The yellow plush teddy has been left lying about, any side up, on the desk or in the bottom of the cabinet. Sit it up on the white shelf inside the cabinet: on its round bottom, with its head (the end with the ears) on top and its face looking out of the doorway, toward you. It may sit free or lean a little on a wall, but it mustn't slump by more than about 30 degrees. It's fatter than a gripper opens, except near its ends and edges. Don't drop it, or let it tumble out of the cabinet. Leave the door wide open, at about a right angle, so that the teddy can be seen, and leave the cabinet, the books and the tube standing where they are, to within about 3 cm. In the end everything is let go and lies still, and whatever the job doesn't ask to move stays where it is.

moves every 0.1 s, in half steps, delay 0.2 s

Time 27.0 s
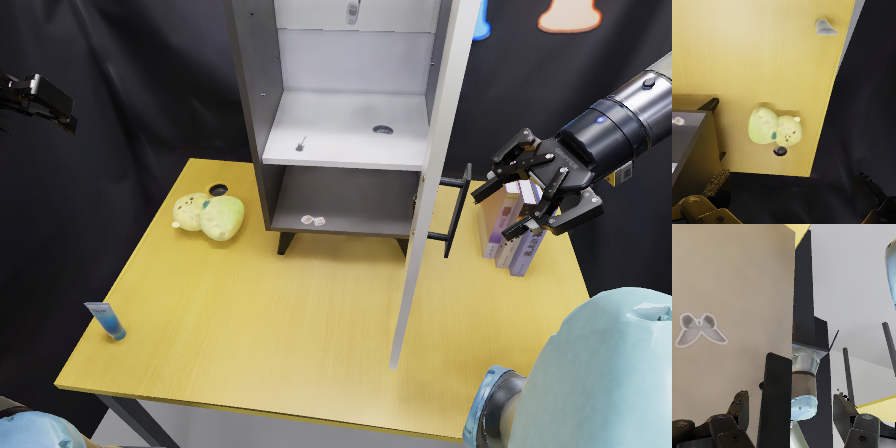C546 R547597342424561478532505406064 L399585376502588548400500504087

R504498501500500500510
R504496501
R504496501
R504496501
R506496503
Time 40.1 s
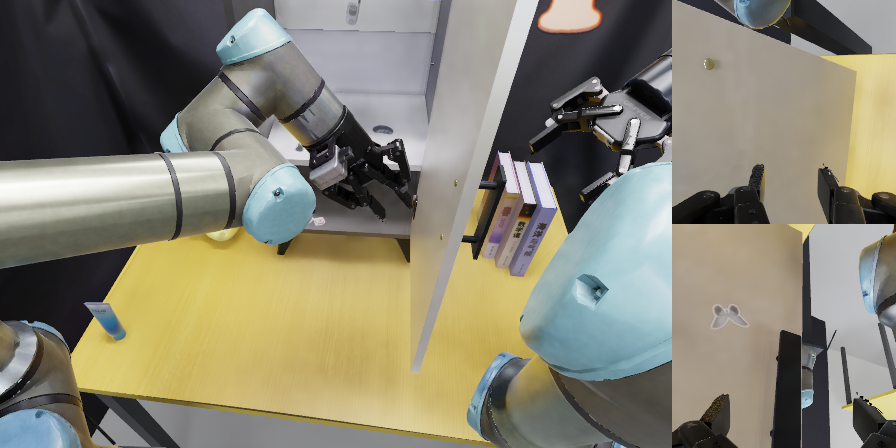C546 R563584347424561478532505406088 L523615366559580495420560502042

L341624634456428530500
L303642634448414533500
L267652622443406535500
L242654596439400534500
L331596553461436521500
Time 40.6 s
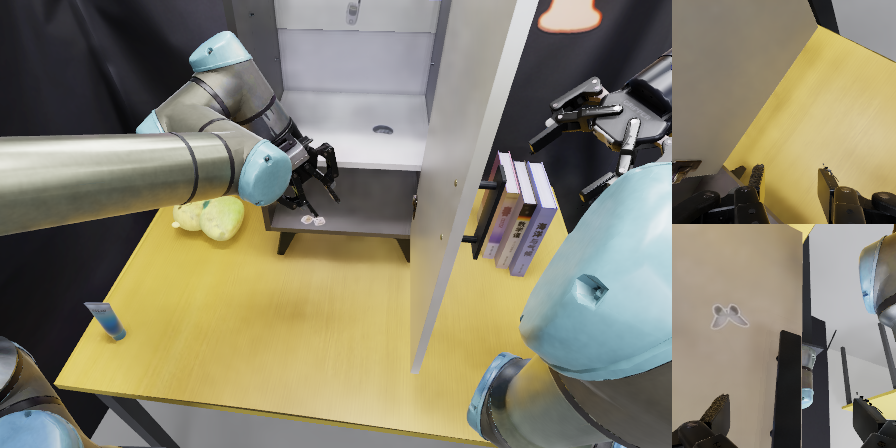C546 R563584347424561478532505406088 L490640392543590494423533445042

L328592529460434520500
L311598510454428520500
L248624499440404526500
L281606475444416522500
L320584462453430516500
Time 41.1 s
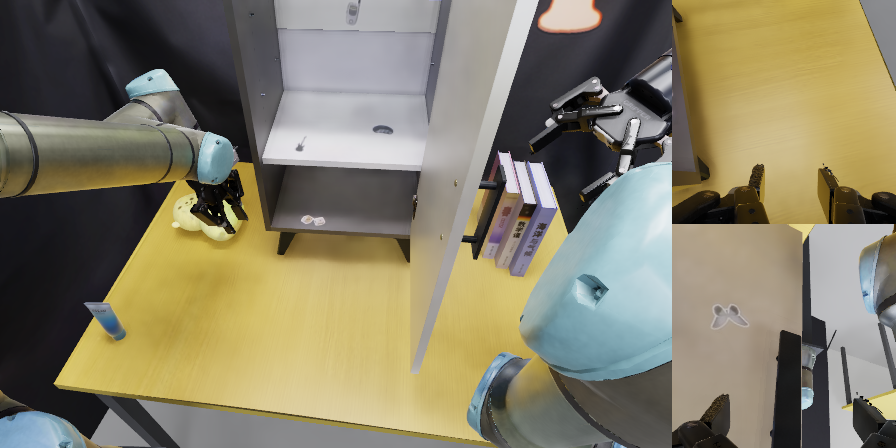C546 R563584347424561478532505406088 L442667403532593481471491405042

L368562463465446511500
L421536473478466507500
L466516487489484503500
L490504496
hold
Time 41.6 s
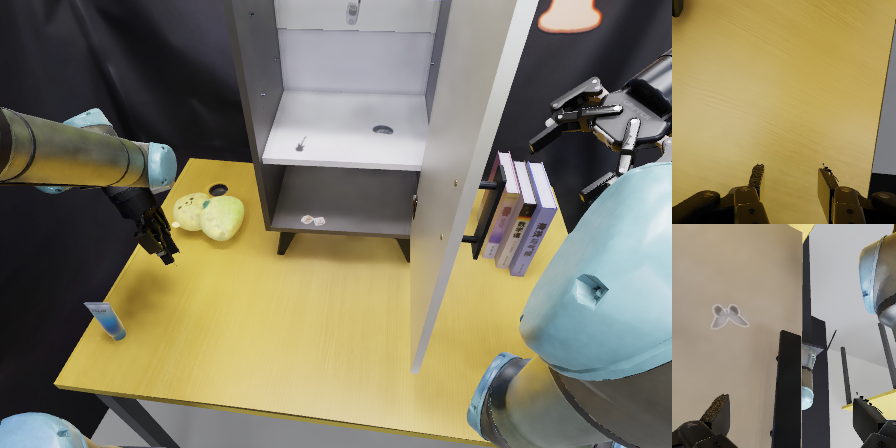C546 R563584347424561478532505406088 L409682396534589469517462409042

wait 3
L498504517500494500500
L491518563501478496500
L478538621500454492500
L456560669499434486500
L432576688496422480500
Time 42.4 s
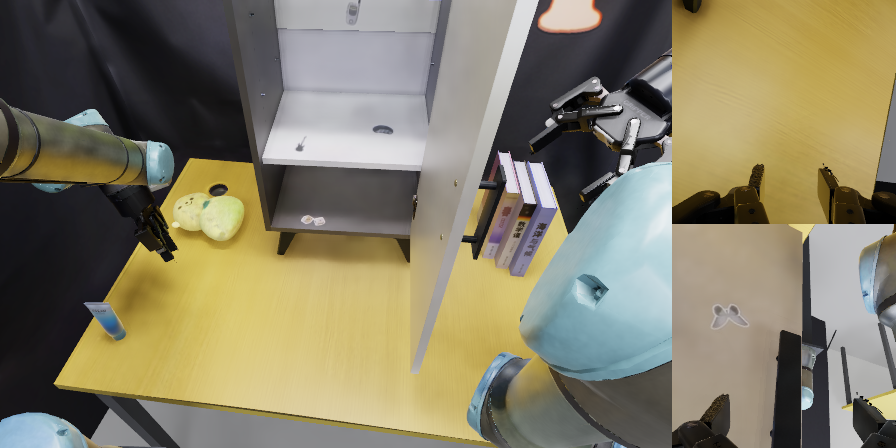C546 R563584347424561478532505406088 L408684403538588472525461411042

L411586685496422478500
L402586660493430478500
L410576621495444482500
L438552573497464486500
L471526531500482494500
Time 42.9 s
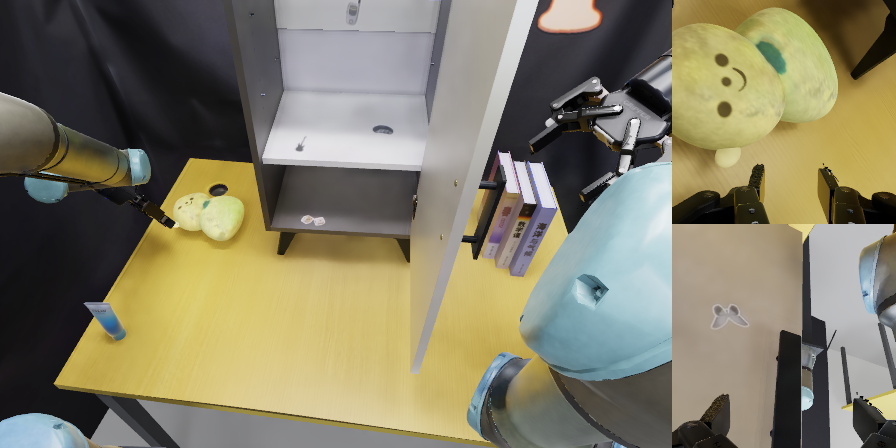C546 R563584347424561478532505406088 L390702441560580498562452438042

L493506507
hold
hold
hold
hold
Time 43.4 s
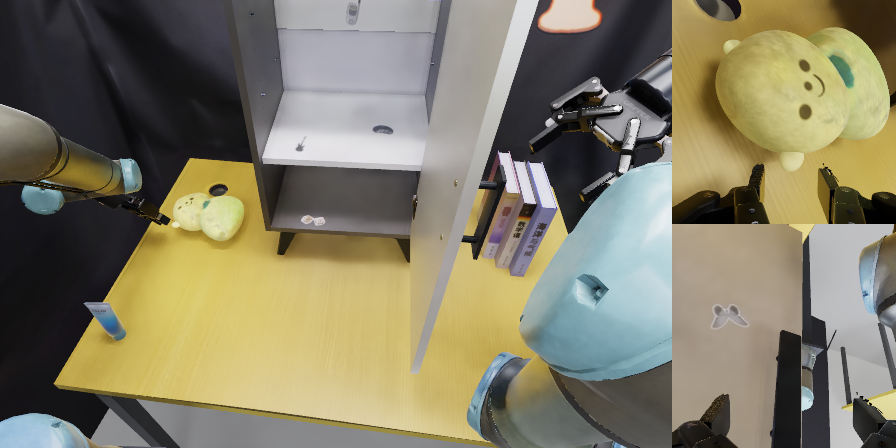C546 R563584347424561478532505406088 L385707448563577504567449446042

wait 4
L509508502
L516518504
L520522505
L518526501
L517524499500500500500
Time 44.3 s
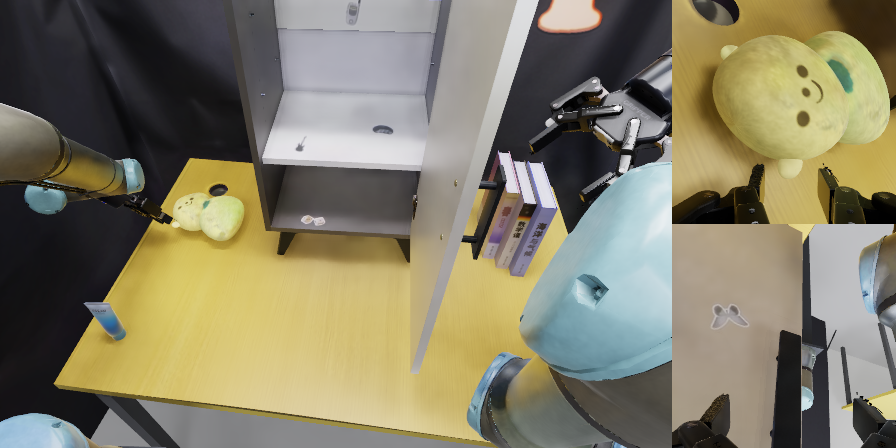C546 R563584347424561478532505406088 L386708449563578505567449446042

L515524498
L513520498
L508516500
L507514498
L504510498
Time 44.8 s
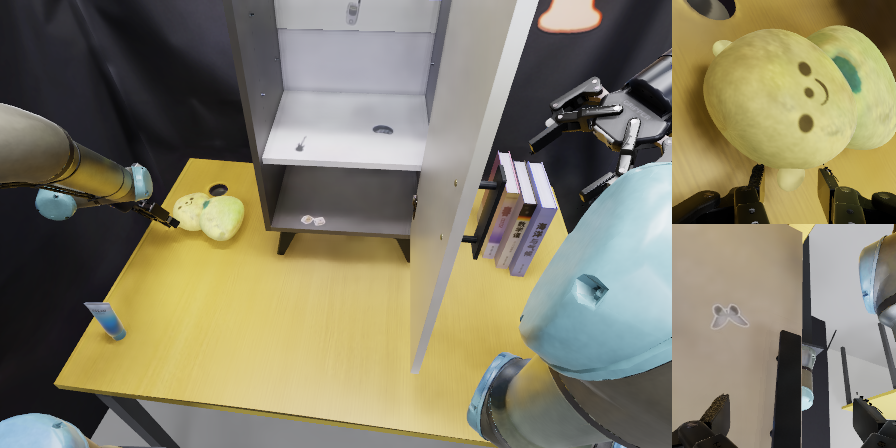C546 R563584347424561478532505406088 L390711449563578505567450445042

L504508498
L503508497499500501460
L501508499499500501460
L500506497500500500460
L500504500500500500475
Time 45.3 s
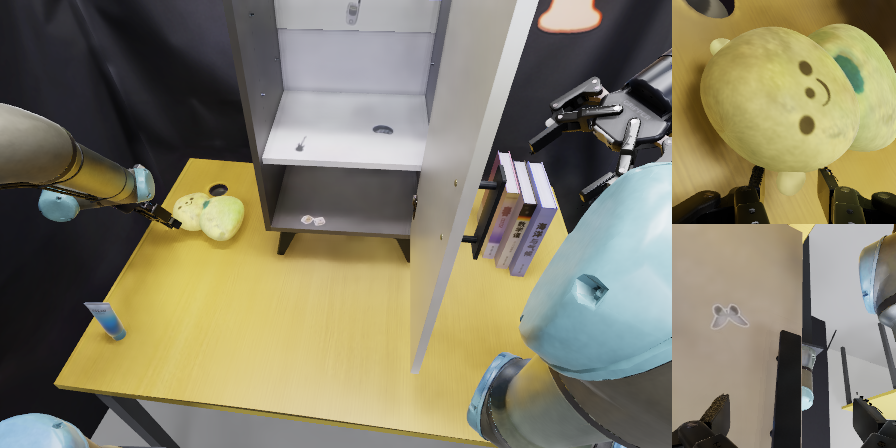C546 R563584347424561478532505406088 L391712449562578505567450446033

L501504499500500500482
L500504500500500500484
L500502500500500500485
L500500500500500500485
L499488499
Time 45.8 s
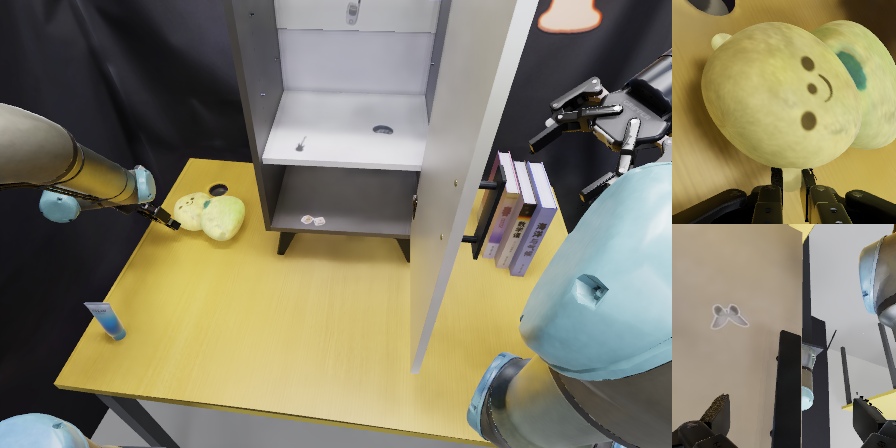C546 R563584347424561478532505406088 L391713449562578505567450446015

L500476500
L500458500
L500450503
L500462500
L501482501
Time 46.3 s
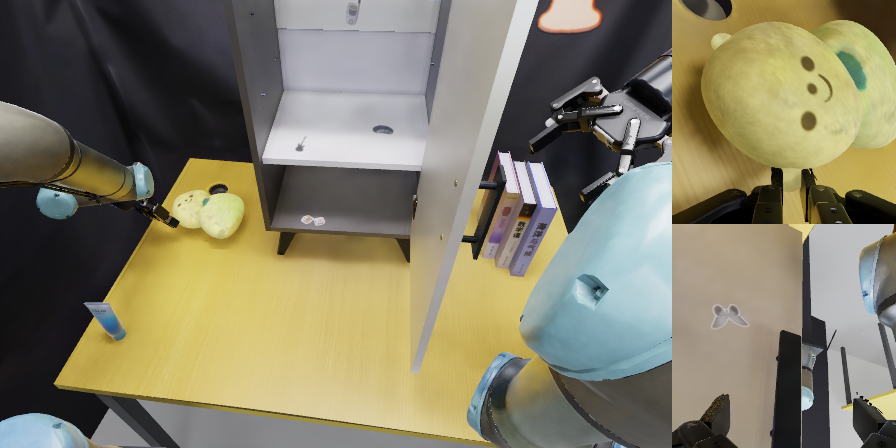C546 R563584347424561478532505406088 L391709449562578505567450446015

L500496500
L500496503
L500496503
L500496503
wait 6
L503480476503508503490
L507462454507516507490
L514438426510526512490
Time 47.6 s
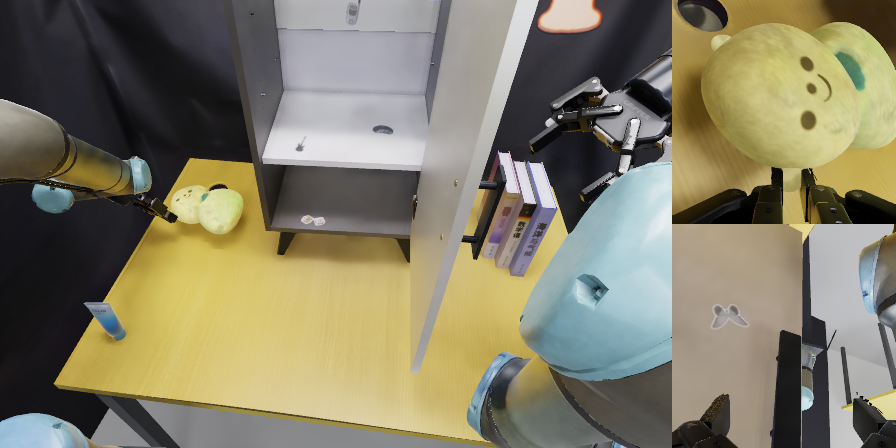C546 R563584347424561478532505406088 L391705449562578505567450445015

L518430419513530515490
L526418410515534516490
L530416411516534518490
L536414414518534519490
L538412418519536518490
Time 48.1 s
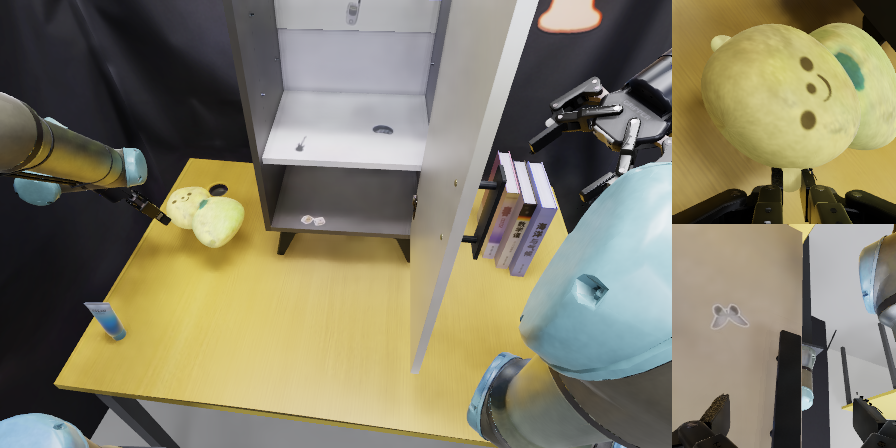C546 R563584347424561478532505406088 L395690432555584500558462428015

L545412425519536518490
L550412429519536518490
L557414435521534519490
L560412438522534518490
L569410446522534518490
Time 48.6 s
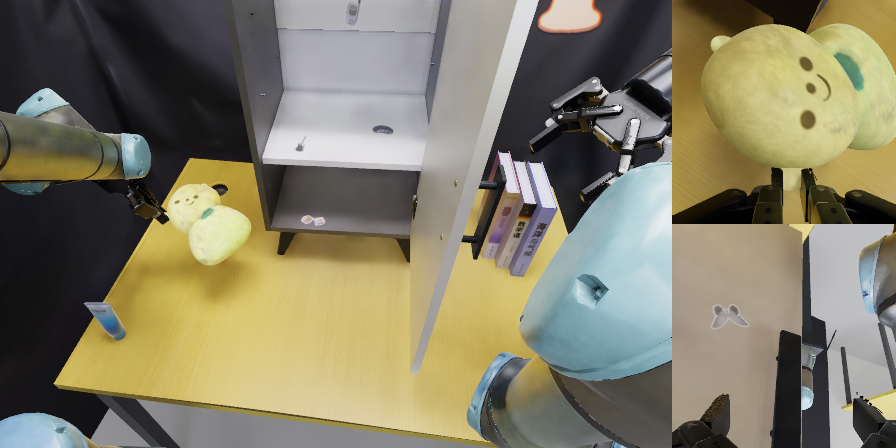C546 R563584347424561478532505406088 L405670415542591500539482410015

L572410452522534518490
L578410463523534516490
L581412469523532516490
L586412481525530515490
L590414488525528515490
